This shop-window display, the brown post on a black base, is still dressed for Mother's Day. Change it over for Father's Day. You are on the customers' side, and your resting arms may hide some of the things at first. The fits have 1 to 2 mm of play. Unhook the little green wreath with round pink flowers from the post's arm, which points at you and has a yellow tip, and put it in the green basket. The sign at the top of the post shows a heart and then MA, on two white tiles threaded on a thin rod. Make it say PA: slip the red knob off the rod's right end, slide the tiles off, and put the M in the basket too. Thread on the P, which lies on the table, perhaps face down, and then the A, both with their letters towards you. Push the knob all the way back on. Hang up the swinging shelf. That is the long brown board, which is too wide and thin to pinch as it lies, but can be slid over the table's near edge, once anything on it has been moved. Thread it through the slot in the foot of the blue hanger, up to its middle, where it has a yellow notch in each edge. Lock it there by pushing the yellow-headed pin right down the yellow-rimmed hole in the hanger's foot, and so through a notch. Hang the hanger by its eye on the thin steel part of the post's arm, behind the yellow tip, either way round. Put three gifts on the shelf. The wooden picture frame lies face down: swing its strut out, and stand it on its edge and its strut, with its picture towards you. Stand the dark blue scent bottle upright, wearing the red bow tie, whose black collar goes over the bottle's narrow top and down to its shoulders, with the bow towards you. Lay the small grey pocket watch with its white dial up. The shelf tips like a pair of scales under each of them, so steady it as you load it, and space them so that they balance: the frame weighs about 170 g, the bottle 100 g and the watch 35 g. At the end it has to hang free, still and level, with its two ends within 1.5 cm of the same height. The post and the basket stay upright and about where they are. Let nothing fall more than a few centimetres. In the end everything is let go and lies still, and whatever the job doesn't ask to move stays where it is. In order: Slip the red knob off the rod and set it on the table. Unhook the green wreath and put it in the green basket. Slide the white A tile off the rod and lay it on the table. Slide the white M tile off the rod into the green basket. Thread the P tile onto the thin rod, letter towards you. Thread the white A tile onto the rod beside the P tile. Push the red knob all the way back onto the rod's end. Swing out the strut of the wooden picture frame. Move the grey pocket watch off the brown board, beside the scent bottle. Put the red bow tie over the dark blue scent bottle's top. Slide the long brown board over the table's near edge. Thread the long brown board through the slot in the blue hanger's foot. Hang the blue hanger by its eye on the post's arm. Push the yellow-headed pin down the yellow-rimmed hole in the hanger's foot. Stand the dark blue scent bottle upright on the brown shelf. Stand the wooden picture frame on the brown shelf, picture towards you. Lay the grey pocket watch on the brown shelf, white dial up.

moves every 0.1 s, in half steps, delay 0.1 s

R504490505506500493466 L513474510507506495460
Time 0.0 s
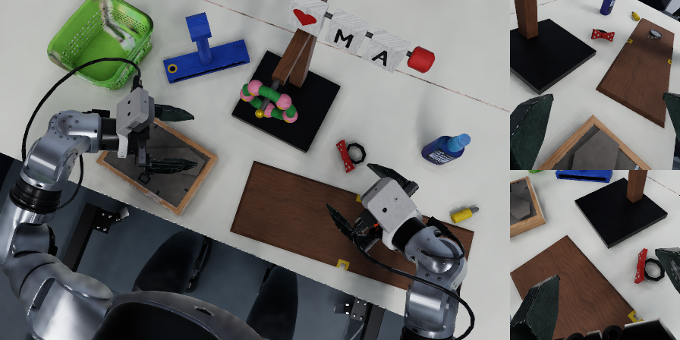C578 R535679282445553565572492568082e553668210 L478683299595533502512470405082e417674261

R506478510513502484466 L523448521516512492460
R510468515519502477479 L530432527521516488472
R507474512514502482500 L517458517512510493491
R509474512514502482500 L518458519512510493500
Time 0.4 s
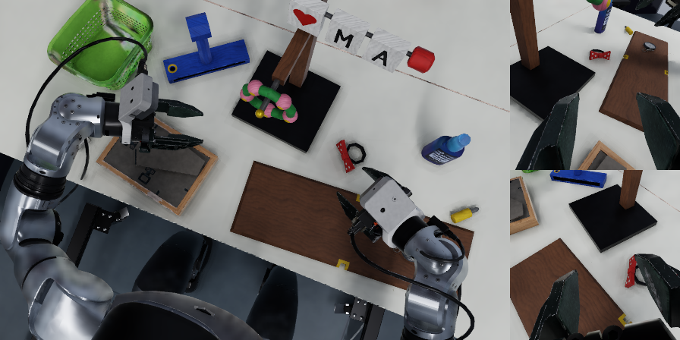C578 R536676284450552569572481567049e553667211 L482673303597526497503479402041e420672266

R510472513515502479500 L521448522515512494500
R510466515520504475500 L529432530522516489500
R509474512515502483500 L516460519513510495500
R508474510515502483500 L519460521512510493500
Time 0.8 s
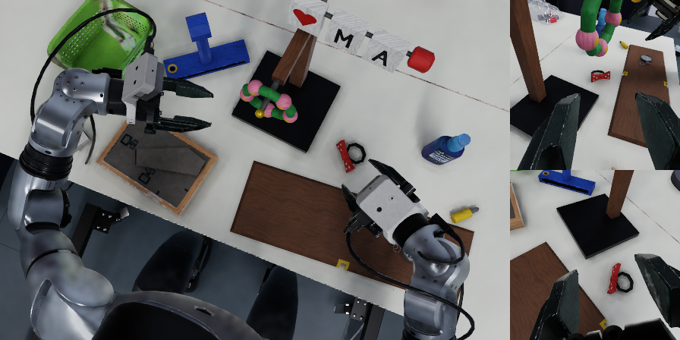C578 R537672286456552574570468564049e554666211 L486663307597521493495489401041e424668273

R511470513518502480500 L524448523516512492500
R513464516520504475500 L531430531521516488500
R507474512516502481500 L521460520512510493500
R510468513519502477500 L508488510504504499500
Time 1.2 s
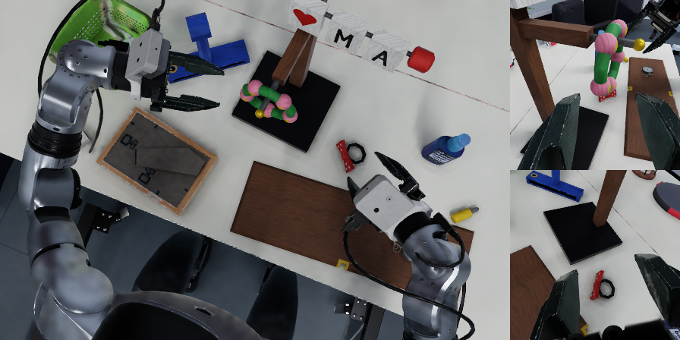C578 R539667288463549579567455559049e554665212 L491653311598517487487500401041e429664278

R512462519523504472500
R515452522527504464500
R516450524528504463500
R515450522528504463500 L502496499
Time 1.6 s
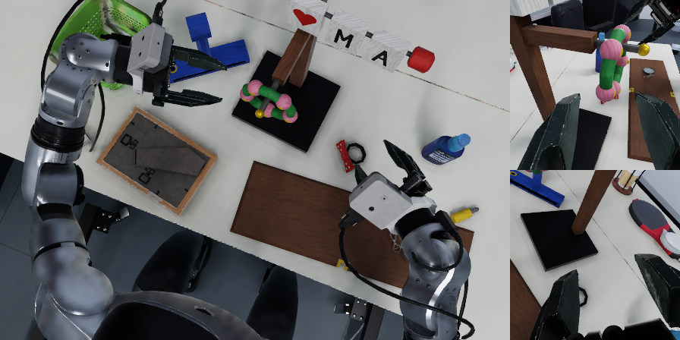C578 R541660291472543586558437551049e555663213 L491654311598517487487499401041e430663279

R515450522530504462500 L502496499e492490501
R515450522530504462500 L502496499e491488499
R516450524530504462500 L500496500
R518448523528506463500
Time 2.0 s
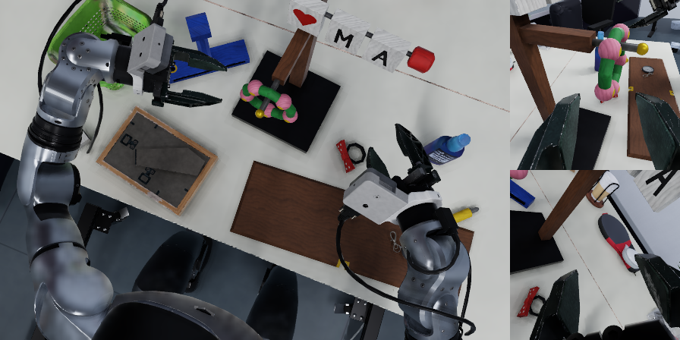C578 R543652295482532593544418537049e556661214 L491654311597518486486499401041e429662279

R520450522528506463500
R520450522528506463500
R518452523529506465500
R515468516518506476500
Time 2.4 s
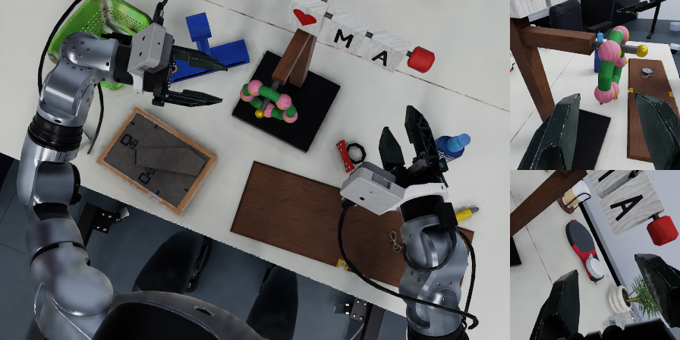C578 R545643299489519598526406521049e557659216 L491653311598517486486499401041e429662279

R514470514517504478500
R513470512517504478500
R513466512519504477500
R510478509513504484500
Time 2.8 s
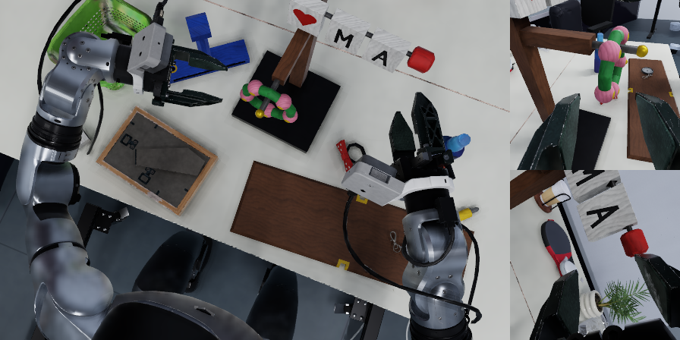C578 R547639301493510599515402511049e557658218 L491653311598517486486499401041e429662279

R509480507510504487500
R509480507510504487500
R509478507512504487500
R509480507512504487500 Le491492499
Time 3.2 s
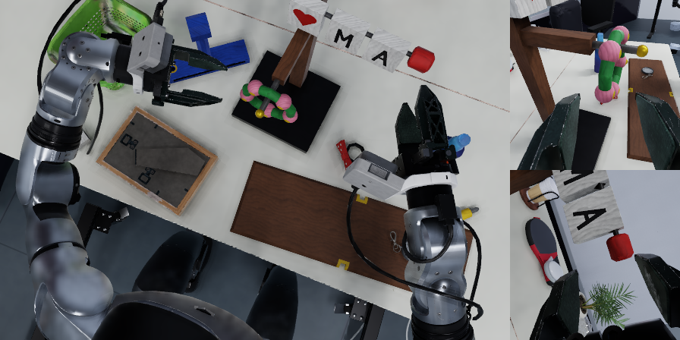C578 R548636302494505600508400505049e557657219 L491653311598517486486499401041e429662279

R509480507510502487500 Le491492499
R509478507510502487500
R506484504507502491500
R505490502504502494500
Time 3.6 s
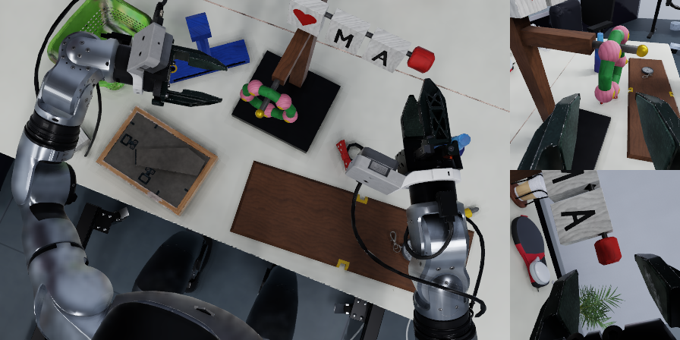C578 R548634303495501600502400501049e557657219 L491653311597517486486499401041e428661279

R504492500
R504492500
R504492500
R504492499
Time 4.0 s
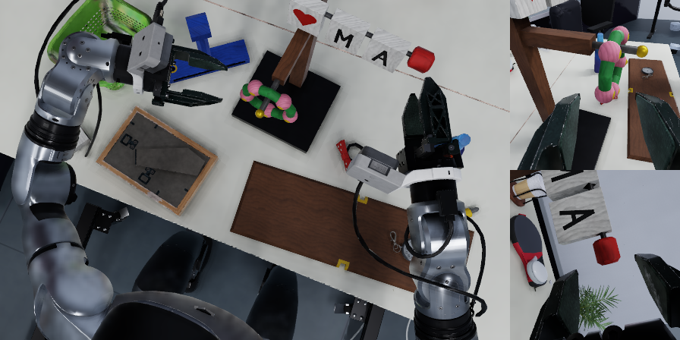C578 R548634304495501600501400501049e557657220 L491653311598517486486499401041e428661279

R502494499
R502496499
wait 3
R501498514499502503500 L516502498
R500500528495500504500 L528504495
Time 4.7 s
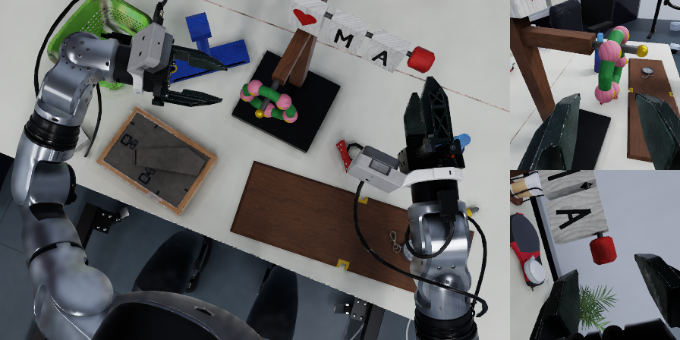C578 R549632304495499600500400499049e557656221 L491654311598517487487499401041e428661279

R501506534491500504500 L536504492
R502516532488500503500 L531504492
R499516526490500502500 L526504494502500499500
R498514522493500503500 L522506496
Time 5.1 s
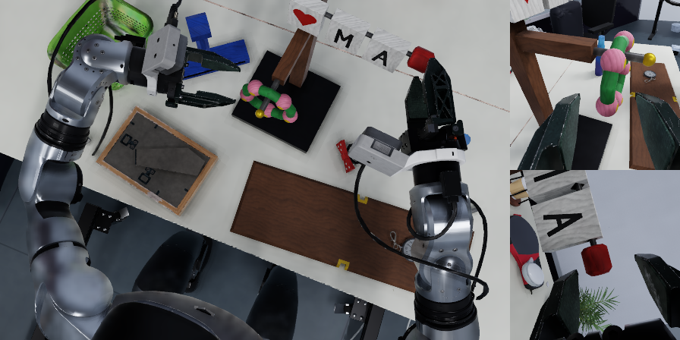C578 R549632309496502600502400502049e556655225 L496654311598517487487499401041e430662280

R498512518493500503500 L522504496
R498510518493498503500 L520506496
R498508516494498502493 L519504495501500502493
R495510515496498501493 L517504493501500502493
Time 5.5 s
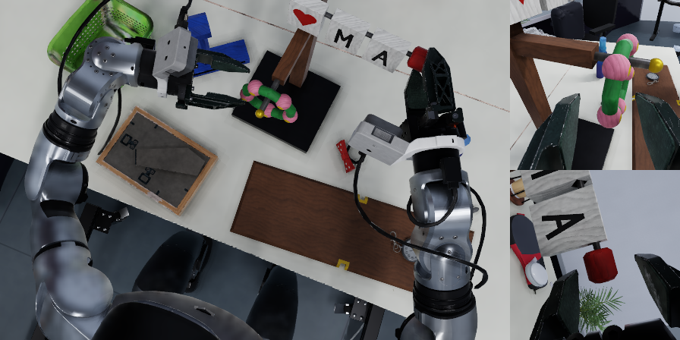C578 R549632312496505600504400505046e556654228 L499654311598516488487500401038e432662280

R495508510497498499486 L511502496501500502486
R496506506497500499486 L507502495501502502486
R494504502500498500486 L505500496501502502486
R494502502500498500486 L505502496500502500486
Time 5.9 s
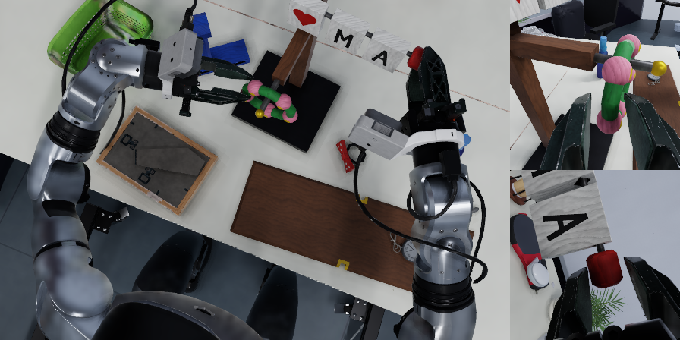C578 R550633313496506600504400506027e556654229 L500655310598517488488500401020e432663280

R494502500500498500486 L504502499500500500488
R494502500500498500486 L502500499500500500490
R494502500500498500493 L501500497500502500491
R494502500500498500493 L501500497500502500495
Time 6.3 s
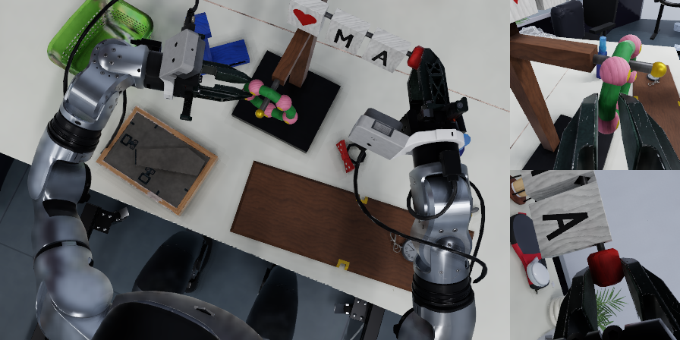C578 R550633313496505600504400506024e555654229 L501655310598517488487500401014e433663280

R494502502500498500493 L502500499500500500495
R496502501 L500500500500500500495
R496502501
R496502501
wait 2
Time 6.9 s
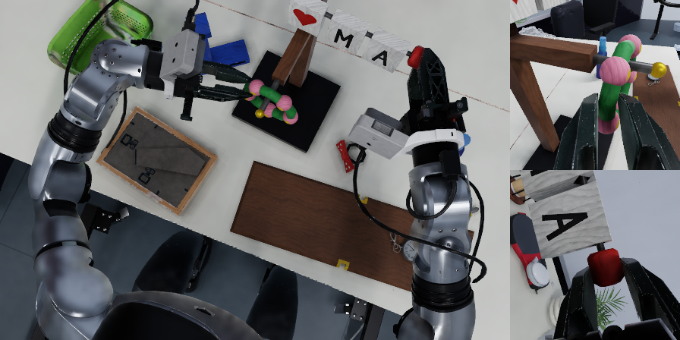C578 R550633313497505600504400505024e555654229 L501655310598517488487500401014e433663280

hold
hold
R512500491 L492486484
R525500486 L483470468
R535500480 L466472447501498502490
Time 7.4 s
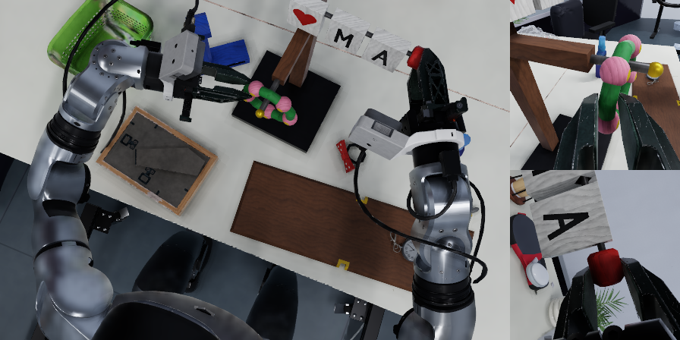C578 R549633313494505600502400505024e556654228 L499653308598518487487500401014e430663279

R546500480 L455480436
R545500482497506503490 L456488438503498501490
R543498483497506503490 L447490463507494508490
R543498483499506503490 L432498490513486516490
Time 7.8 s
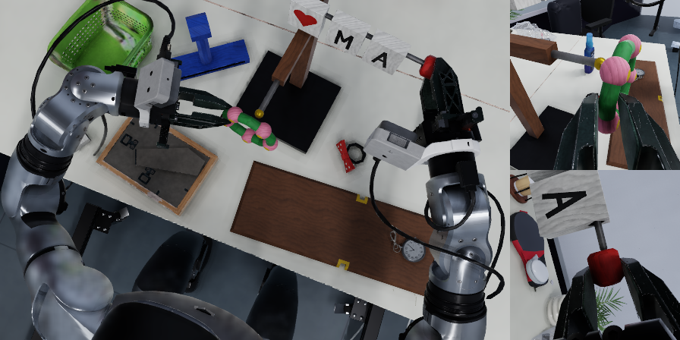C578 R554634310493506600502400507024e557653225 L492652299597521490489500401014e422662274

R542492481501506504490 L427504505512484521490
R544490481503506503490 L428504513512482521490
R546488480503506503490 L425504523513480523490
R543490483503506503490 L437504525512480521490
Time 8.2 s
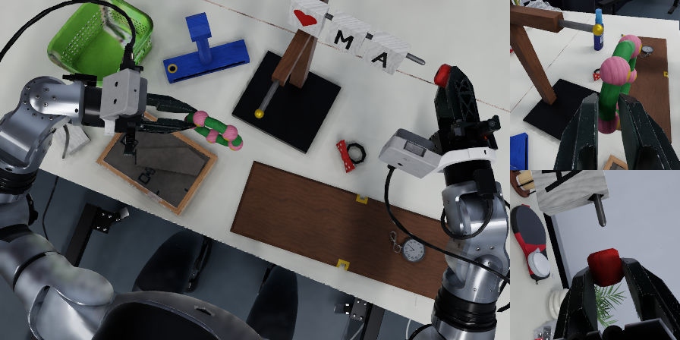C578 R559635307493507600502400507024e557653223 L479655300594535501499505400014e414658268

R518512480488504509490 L439500535512478521490
R496536474476504516490 L434502545513476523490
R490532476475504514490 L443502542510478520490
R486530475476504516490 L445502545512476521490
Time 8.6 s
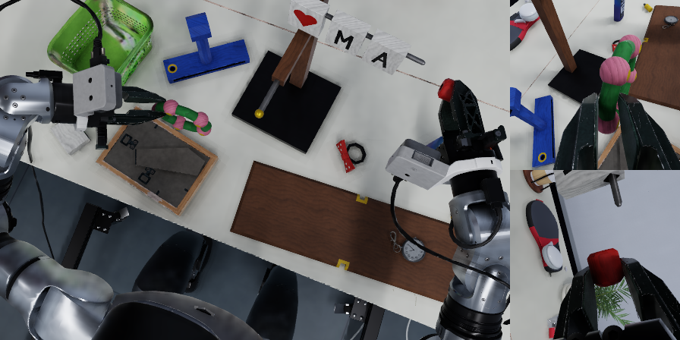C578 R558641304492518598507402518024e558653220 L469656306587547514510512401014e410653265

R485538474472504515490 L441502553512474525490
R489532477475504514490 L448504548511478522490
R487534477474504515490 L448508555509476522490
R485542474470504516490 L446512560510474524490
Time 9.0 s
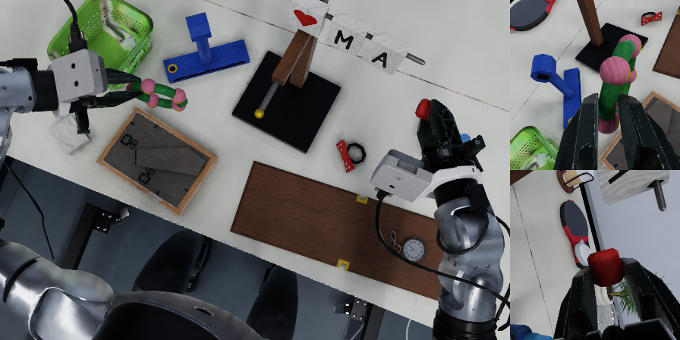C578 R554647301489532594513407533024e558653217 L461656313579556527519520404014e409649264

R489536477474504515490 L452508553508476520490
R487538477474504515490 L454514557507474523490
R484546476469506514490 L450516565508472525490
R489542478473506513490 L453516555507476523490
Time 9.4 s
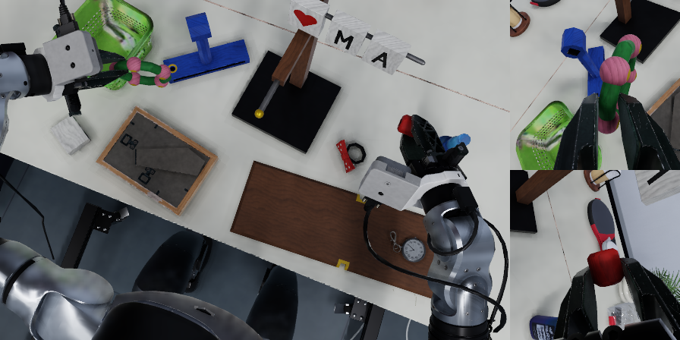C578 R550655297486546587520415549024e558653216 L455656323567562541528530409014e410646265

R488546475469506514490 L449530557505474524490
R485552472465504516490 L448530564507470528490
R489544477471504514490 L455522556507474523490
R489546477471504514490 L450536554504474526490
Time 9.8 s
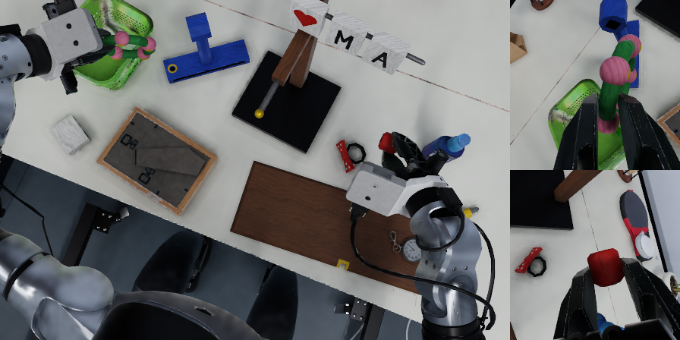C578 R546663293481560578526427563024e558653216 L449659332552568552535538415014e413645269

R483552474467504515490 L445542558505472530490
R487544477471506514490 L455532550507476523490
R484546476469506514490 L451540549508474525490
R483550474467504515490 L447544551508472527490
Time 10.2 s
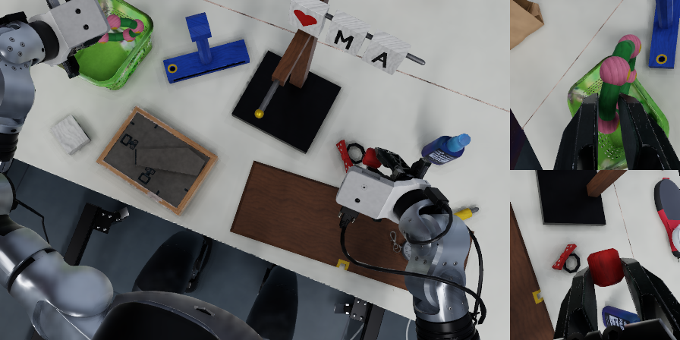C578 R542671290476570567531440574024e558654216 L443665340536572560539546421014e416647272

R484544476471504514490 L456538545508476525490
R487542477472504511490 L453544540510478524490
R484544476470504512490 L450554537510478524490
R484544476470504512490 L454556535509480522490
